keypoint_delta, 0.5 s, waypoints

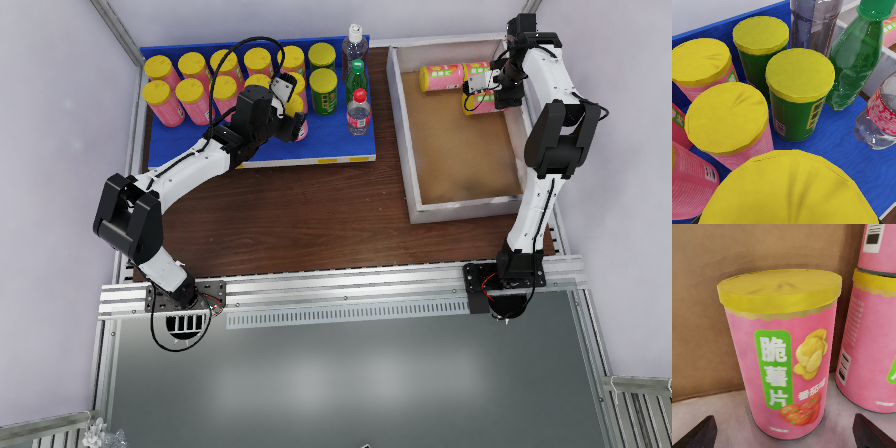R 431 939 696, 9 97 24, -8 -24 97, 82. L -119 847 580, 43 55 72, 86 0 -51, 68. Camera 1031, -1 95 32, 100 1 0

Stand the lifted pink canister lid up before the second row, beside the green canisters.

R503560516508499505501502496 L503539510490504502508504492
